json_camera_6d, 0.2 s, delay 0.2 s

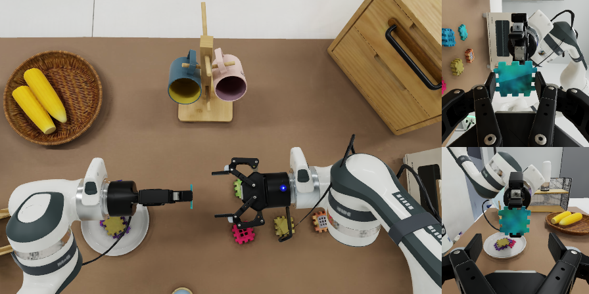R -17 104 669, -99 8 6, -7 -98 18, 87. L -70 107 664, 100 -2 8, 8 -17 -98, 54. Camera 911, 1 -15 -99
{"right": {"position": [-0.017, 0.104, 0.669], "rotation": [-0.073, -0.179, -0.981, -0.072, -0.980, 0.185], "gripper": 0.087}, "left": {"position": [-0.070, 0.107, 0.664], "rotation": [-0.032, -0.985, 0.169, 0.079, -0.171, -0.982], "gripper": 0.054}}

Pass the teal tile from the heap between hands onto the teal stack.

{"right": {"position": [-0.039, 0.099, 0.659], "rotation": [0.009, -0.151, -0.988, -0.068, -0.986, 0.150], "gripper": 0.088}, "left": {"position": [-0.056, 0.101, 0.660], "rotation": [-0.064, -0.987, 0.150, 0.015, -0.152, -0.988], "gripper": 0.042}}
